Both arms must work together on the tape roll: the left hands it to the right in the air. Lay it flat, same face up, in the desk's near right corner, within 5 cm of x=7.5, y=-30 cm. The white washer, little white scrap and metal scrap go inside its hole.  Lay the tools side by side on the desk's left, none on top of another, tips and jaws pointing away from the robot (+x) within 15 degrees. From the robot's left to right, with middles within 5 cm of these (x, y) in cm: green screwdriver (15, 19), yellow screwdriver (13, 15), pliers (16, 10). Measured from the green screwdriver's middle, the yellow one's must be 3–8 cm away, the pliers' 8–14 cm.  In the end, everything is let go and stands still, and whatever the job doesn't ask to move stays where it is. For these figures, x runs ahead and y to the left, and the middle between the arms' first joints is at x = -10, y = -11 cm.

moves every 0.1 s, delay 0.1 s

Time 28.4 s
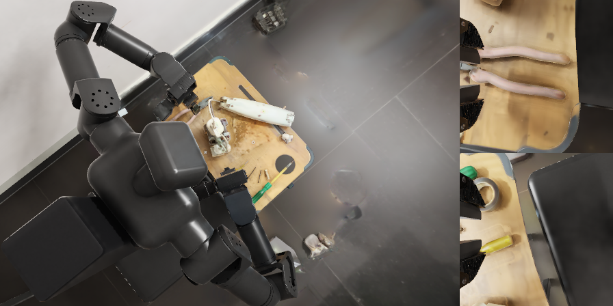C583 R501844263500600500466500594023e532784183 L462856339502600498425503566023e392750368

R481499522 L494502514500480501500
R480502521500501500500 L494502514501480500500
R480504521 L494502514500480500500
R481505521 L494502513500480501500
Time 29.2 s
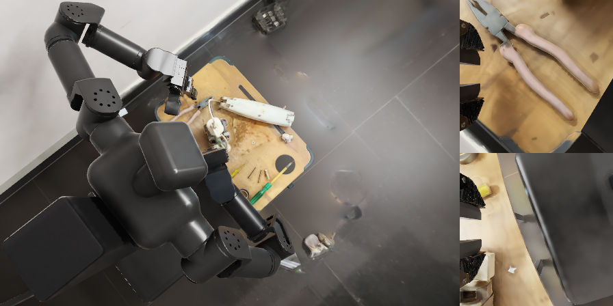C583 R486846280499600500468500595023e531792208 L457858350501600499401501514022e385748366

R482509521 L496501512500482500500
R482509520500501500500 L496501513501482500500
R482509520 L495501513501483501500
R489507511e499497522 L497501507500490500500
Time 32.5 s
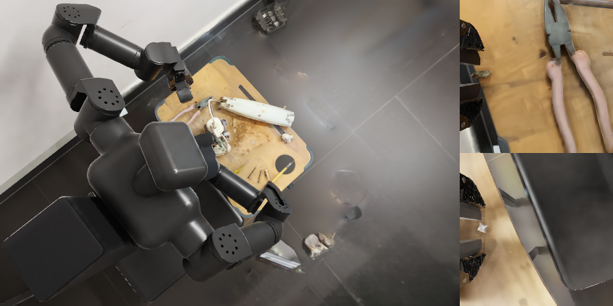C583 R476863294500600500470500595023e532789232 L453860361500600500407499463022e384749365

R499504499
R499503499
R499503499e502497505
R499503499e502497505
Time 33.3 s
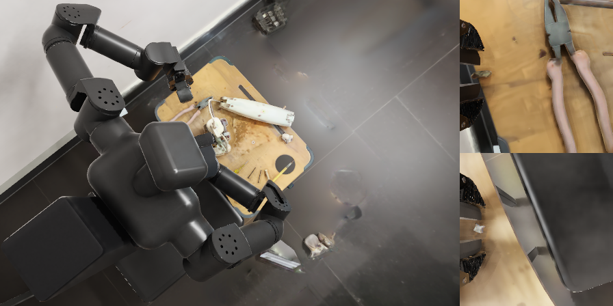C583 R476866294500600500470500595023e532788233 L453860361500600500407499463022e384749365

R499503499
R500500500
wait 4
R500499500
R500499500500500500478
R500500500500500500478
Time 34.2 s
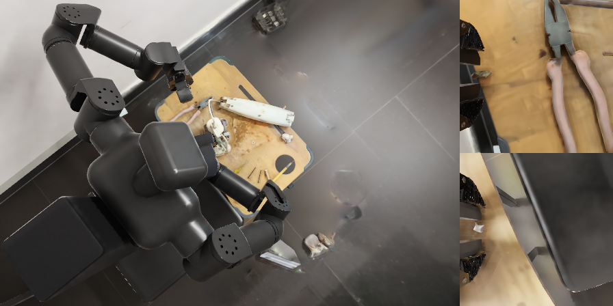C583 R476866294499600500470500595019e532788233 L453860361500600500407499463022e384749365

R500500500500500500485
R500501499500500500491
R500501499500500500491
R500501499500500500491
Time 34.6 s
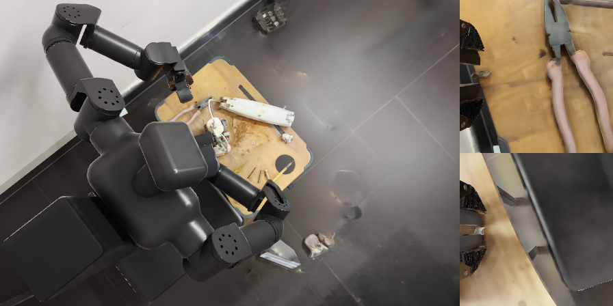C583 R476865294499600500470500595010e532788233 L453860361500600500407499463022e384749365

R500481499
R500462499
R499469505
R500488505e505494506
R500498502
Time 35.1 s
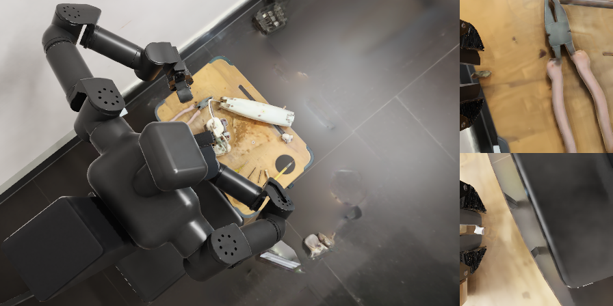C583 R476857294499600500470500595010e534786234 L453860361500600500407499463022e384749365

R500498503
R499497503
R499498502
R499498502
R500499502
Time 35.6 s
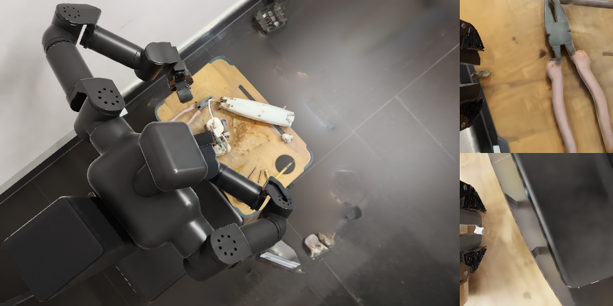C583 R476856294499600500470500595010e534785235 L453860361500600500407499463022e384749365

hold
hold
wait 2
L500502501
L500504502
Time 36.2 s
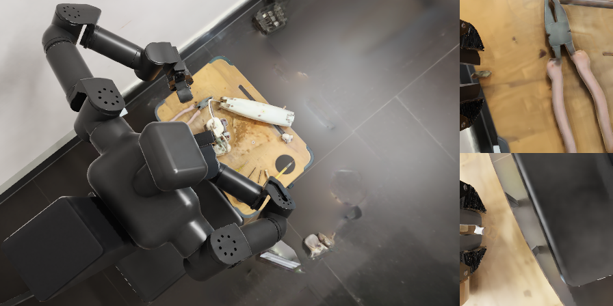C583 R476856294499600500470500595010e534785235 L453860361500600500407500463022e384749365

L500505501
L500505500
L500506499
L499506499
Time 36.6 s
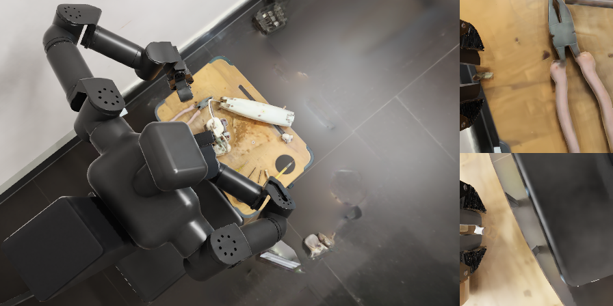C583 R476856294499600500470500595010e534785235 L453861362500600500407500462022e384749365

L499506498
L499506499
L499506498
L499505498
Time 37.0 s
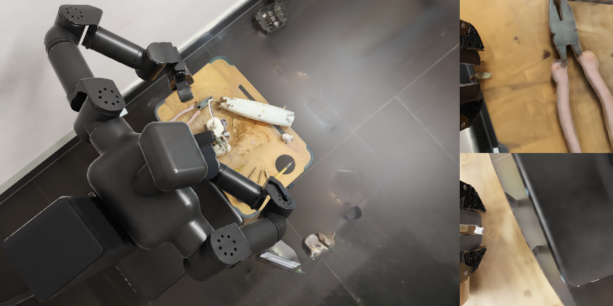C583 R476856294499600500470500595010e534785235 L453863362500600500407500462022e385750365

L500504498
L500504498
L500504498
L499503498
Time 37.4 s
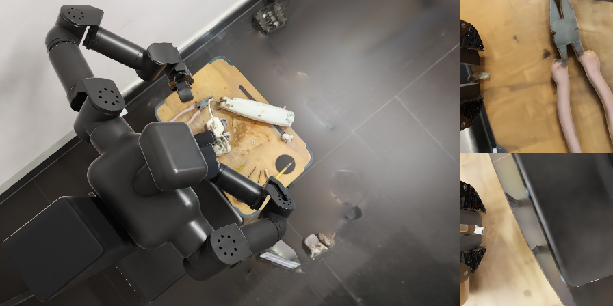C583 R476856294499600500470500595010e534785235 L453865362500600500407500462022e385751365

L500503498
L500503498
L500504498
L500500500
hold
L500499500
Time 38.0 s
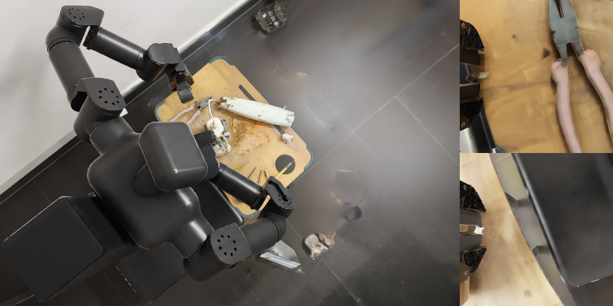C583 R476856294499600500470500595010e534785235 L453865362500600500407500463022e385751365

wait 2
L499499500
L499499500500500500479
L500499499500500500479
L500499499500500500485
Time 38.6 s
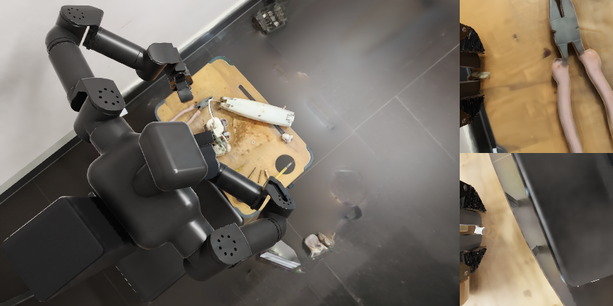C583 R476856294499600500470500595010e534785235 L453865362500600500407500463012e385751365

L500500500500500500492
L500500500500500500492
L500500500500500500492
L500481500
L500462500
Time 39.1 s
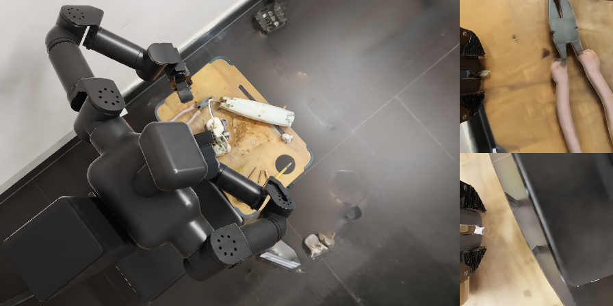C583 R476856294499600500470500595010e534785235 L453864362499600499407499463009e385750365

L503471503
L503490503
hold
hold
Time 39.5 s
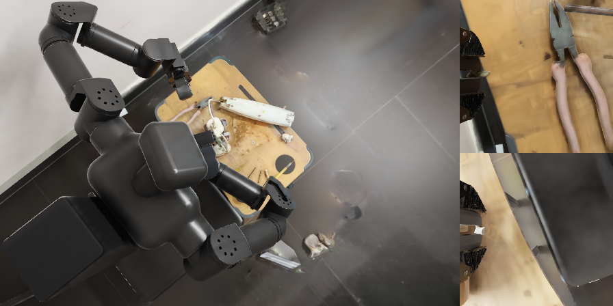C583 R476856294499600500470500595010e535785235 L453856362500600500407500463009e382746364

R497478497500499500491 L503486480500505499492
R495457494500498500491 L506473461500511498492
R500463493501497500491 L507473457499513498492
R507480489501497500491e519480502 L505478466499510498492
R514489484e523477498 L505480470500509498492
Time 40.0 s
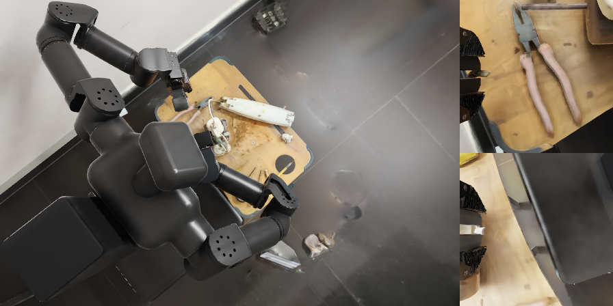C583 R476844291499600500468500595010e538782237 L455847349502600499403501475009e381745364

R510492490501498499491 L503487481500506499492
R511498487500497500491 L504489481499506499492
R515502481500496500491 L505486477500507499492
R519505478500496500491e521480483 L507485471500508498492
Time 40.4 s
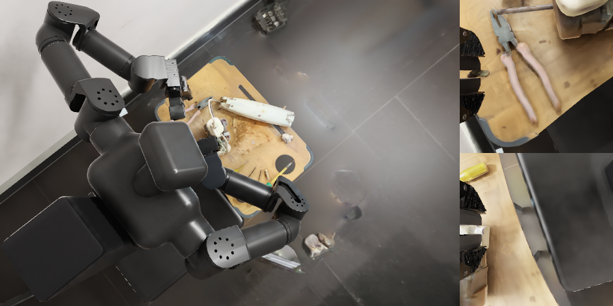C583 R481842286500600500465499594010e545775234 L456840341503600499401503485009e381745364

R517507478500496500491e520478484 L508488471499508498492
R520507479500497499491 L508490472499508499492
R518508477499497499491 L509491472499508499492
R518508477499496500491 L511493472499508498492
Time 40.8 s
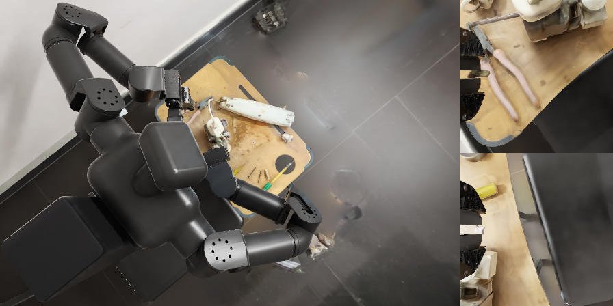C583 R489845278500600501460499592010e552769225 L459835330504600498400504496009e385749365

R518508478500496500491 L511494472499508498492
R518508478499497500491 L511496472499507499492e517526497
R517508478499497500491 L512497471499507499492e520529495
R518508478500497499491 L514499472499507498492
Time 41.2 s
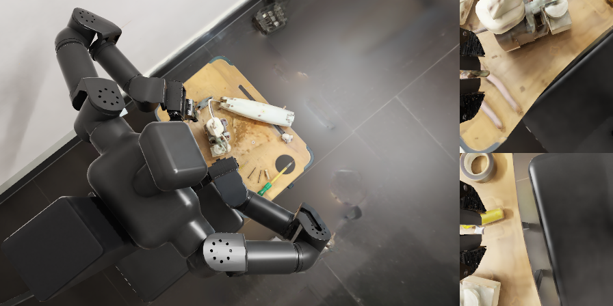C583 R496848270499600500456499590010e556764213 L464833319506600497400506506009e392757365

R518508478500497499491 L515500473500507498492
R517508477499497500491 L514502473500507499492
R518508478499497500491 L514502472499508499492
R519509478499497500491 L515502474499507499492
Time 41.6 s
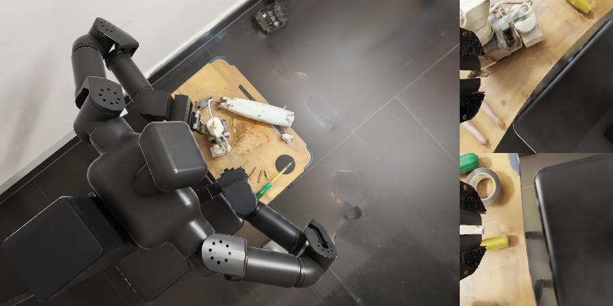C583 R503851261500600500452499588010e558758202 L470833309508600496402508516009e402767363

R520509478500497500491 L515503475500507499492
R520510478500497499491 L516504475500506498492
R519511478499496499491 L516505475499506498492
R512514485 L516506475499507499492e533508494
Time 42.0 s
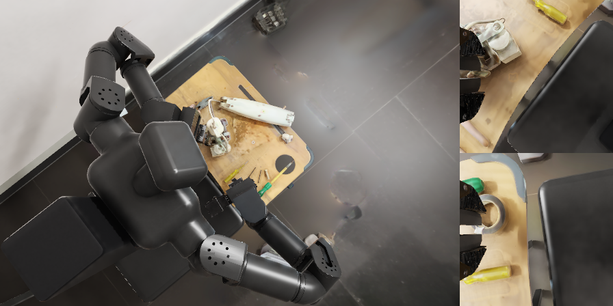C583 R510854254500600501449499586010e558753193 L475834300509599495403510524009e411774360

R508517492 L516506476500508499492e535505495
R503511496 L517506477500509498492
R500505496 L517508477500509498492
R499501498500500500514 L517509477500508499492
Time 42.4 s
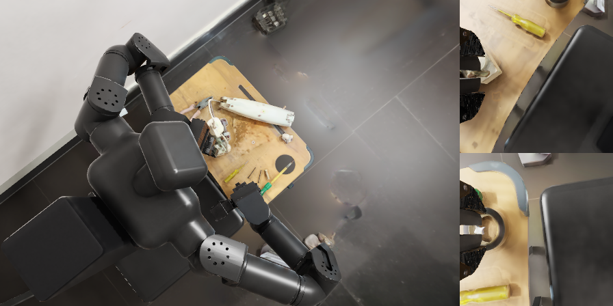C583 R514859251500600500447500585010e557752190 L482836289510599493407512535009e425777357

R499501498500500500508 L518510477500508499492e531501491
R499501498500500500506 L518510478500508499492e531499492
L518510480500507498492
R499490499 L518511479500507498492
